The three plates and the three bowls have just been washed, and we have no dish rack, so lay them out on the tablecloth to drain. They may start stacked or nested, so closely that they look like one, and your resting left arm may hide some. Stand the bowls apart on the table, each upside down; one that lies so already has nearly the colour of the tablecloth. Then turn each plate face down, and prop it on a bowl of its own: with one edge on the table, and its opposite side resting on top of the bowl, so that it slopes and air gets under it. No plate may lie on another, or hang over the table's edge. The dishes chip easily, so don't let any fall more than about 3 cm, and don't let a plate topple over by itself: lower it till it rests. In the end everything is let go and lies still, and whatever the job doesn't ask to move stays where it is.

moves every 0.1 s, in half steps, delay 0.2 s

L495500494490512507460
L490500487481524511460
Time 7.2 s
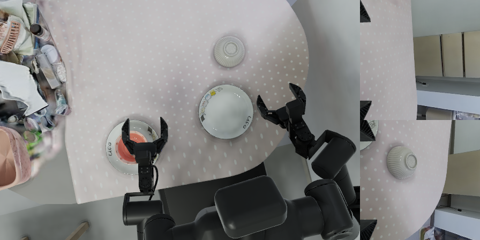C588 R586844294473559576593497535108e641827182 L475845271495528596600500505108e483818125

L479492488479526517460
L477492489480526518460e407480518
L480490490480528518460e405478523
L479494488477528517465
L480490490479526517478
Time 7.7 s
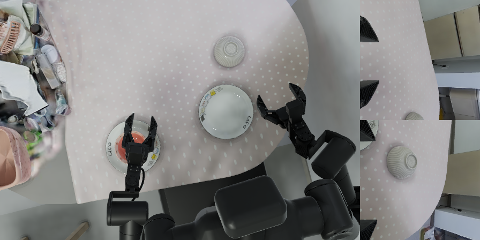C588 R586844294473559576593497535108e641827182 L473847267514547587597509480048e466815128

L480490490480526518490
L480492490480528518500
L480492490479528517500
L475496490479526517500
L478496491479526517500
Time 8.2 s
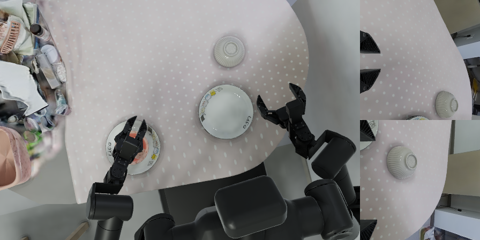C588 R586844294473559576593497535108e641827182 L470846263526567569587515453026e445806138

L480496490479526517500
L480496490479526517500e434424552
L480498490478528515500e440420555
L480502490476528516500
L483510493477526517500
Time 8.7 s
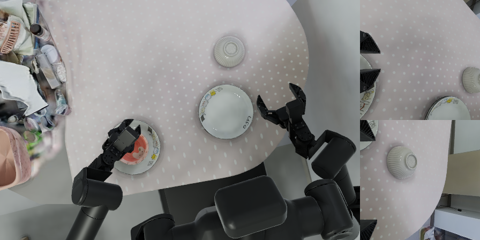C588 R586844294473559576593497535108e641827182 L466846259531583547570513430026e428790152

L489512496476528516500
L494518496476528516500
L492520502477528517500
L493522499476528516500
L489522501476526516500
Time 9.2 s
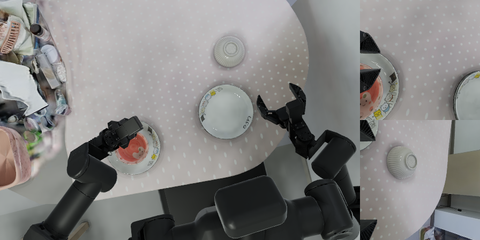C588 R586844294473559576593497535108e641827182 L464849258528594521548505412026e420767172

L492526497475526517500
L493524499476528516500
L496524500476528516500
L495524498476528516500
L498520501480526514500
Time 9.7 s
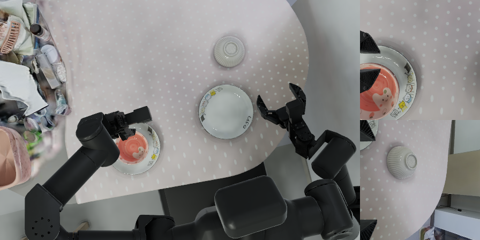C588 R586844294473559576593497535108e641827182 L462855258516599494525490404026e424747196

L498518501481522511500
L498514501485518510500
L496514502486518509500
L498516501485518510500
L498516501485518510500
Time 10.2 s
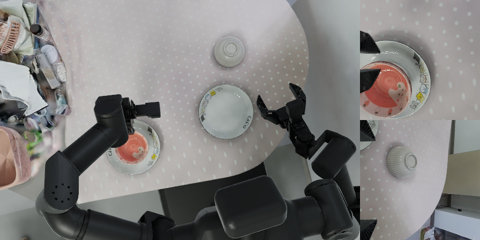C588 R586844294473559576593497535108e641827182 L462859257503597476508476403026e432742213

L500510500492510506500
hold
hold
hold
hold
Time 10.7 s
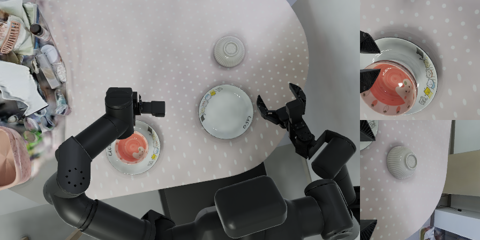C588 R586844294473559576593497535108e641827182 L461861257497595470502470405026e436743220

L501516493500500496492
L499528485499498494492
L497530479499498494494
L496518487
L499516489
L500518491
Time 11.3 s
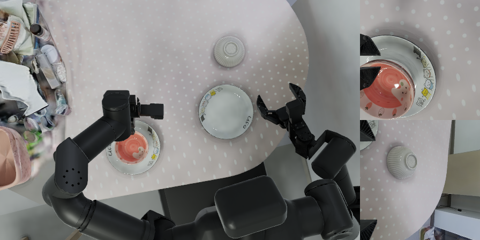C588 R586844294473559576593497535108e641827182 L461865255500596470501470404019e434745219

L500518491
L498516492
L497516493
L497516495
L497514493
